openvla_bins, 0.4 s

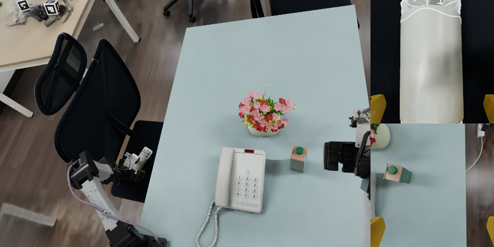R 394 72 601, 35 -1 93, 93 1 -35, 94. L -269 241 1439, 42 -7 90, 82 44 -35, 90. Camera 974, -33 -47 -82

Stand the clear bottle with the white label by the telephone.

128 128 128 128 128 128 255 128 128 128 128 128 128 245
